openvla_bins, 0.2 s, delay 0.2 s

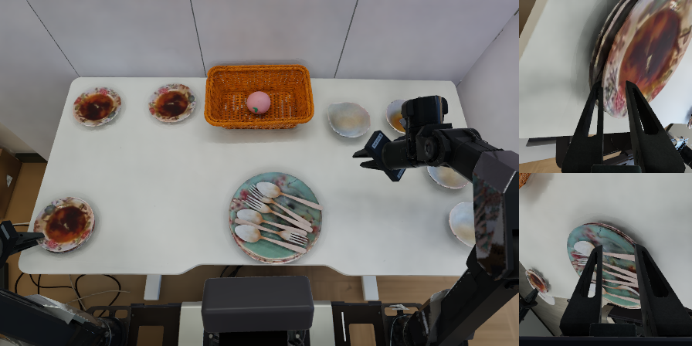R 232 -30 791, -46 6 89, 68 67 31, 27. L -530 157 827, 47 -2 88, 60 -73 -34, 20. Camera 856, 0 -43 -90

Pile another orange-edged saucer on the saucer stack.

128 128 128 128 128 128 73 123 125 114 128 130 127 54
